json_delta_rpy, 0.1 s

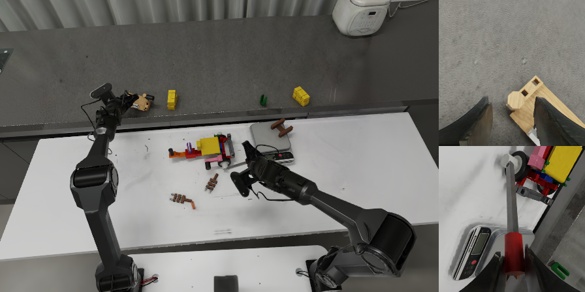R 316 -105 175, 63 7 -78, 64 51 57, 16. L 619 368 150, 82 13 -56, 33 -90 27, 35. Camera -98 10 933, 53 -1 -85, -5 -100 -2

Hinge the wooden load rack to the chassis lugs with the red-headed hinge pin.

{"right": {"grip": 0.00}, "left": {"position": {"x": 1.6, "y": 0.7, "z": -2.0}, "grip": 0.36}}
